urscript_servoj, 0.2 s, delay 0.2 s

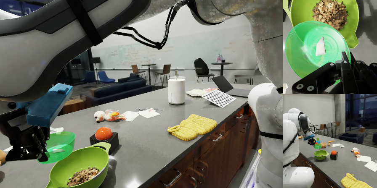R joints 46 19 9 -97 -20 115 10, 437 483 180, 22 -16 -96, -77 58 -28, 5. Camera 15 488 410, 73 -64 -23, -67 -74 -7
servoj([0.7962, 0.3275, 0.1524, -1.6969, -0.3533, 2.0158, 0.1675])
rq_move(239)

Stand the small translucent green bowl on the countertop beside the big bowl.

servoj([0.9176, 0.6808, 0.1876, -1.2661, -0.4289, 1.9412, 0.0829])
rq_move(255)
